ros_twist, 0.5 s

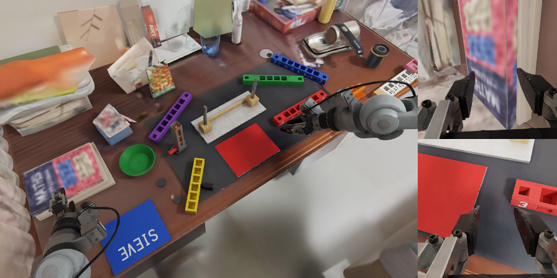R 570 -139 66, 58 29 -76, 39 -92 -5, 41. L 643 565 79, 84 10 -54, -54 -4 -84, 46. Camera 231 308 814, 47 -22 -86, -44 -90 -1

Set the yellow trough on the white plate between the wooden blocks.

right_twist: {linear: {x: -0.033, y: 0.109, z: -0.006}, angular: {x: 0.08, y: -0.10, z: 0.25}}
right_gripper: {position: 0.040}
left_twist: {linear: {x: 0.000, y: 0.000, z: 0.000}, angular: {x: 0.00, y: 0.00, z: 0.00}}
left_gripper: {position: 0.046}
